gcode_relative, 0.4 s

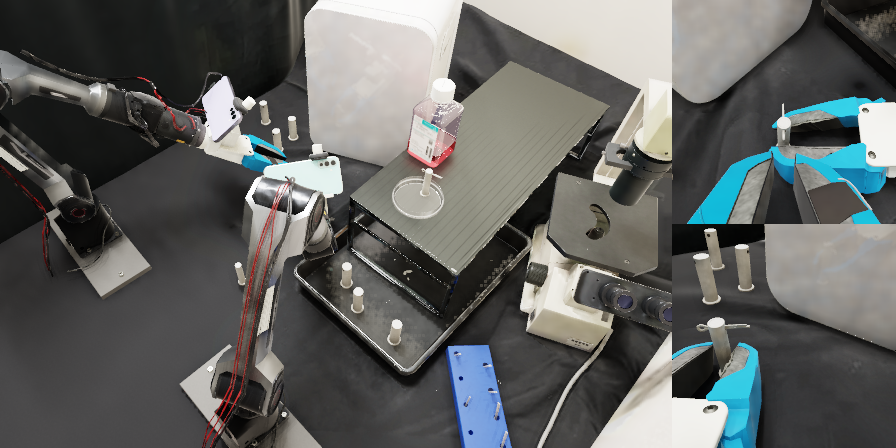R 428 78 20, 58 72 -38, 78 -63 -1, 19. L 383 100 87, 69 -38 -62, -47 -88 1, 13. Camera -108 -562 904, 44 44 -79, 71 -71 0

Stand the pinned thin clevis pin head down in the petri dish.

T1 G91 G1 X-2.5 Y1.5 Z14.1 A3.2 B-2.3 C0.4 S18.6
T2 G91 G1 X0.0 Y0.0 Z0.0 A0.0 B0.0 C0.0 S13.7
